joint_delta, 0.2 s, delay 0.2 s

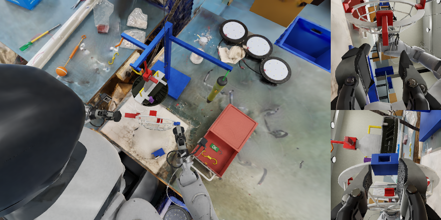R joints -39 -16 -10 -110 42 -47 -15, 369 -170 177, 71 70 7, 10 -1 -99, 32. L joints 119 -66 -88 -104 -24 -35 -55, 239 130 145, 49 -87 11, -13 5 99, 34. Camera 190 -218 992, 25 18 -95, 58 -81 0

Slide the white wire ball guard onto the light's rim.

R501501498500501499503468 L484489510498516516508501
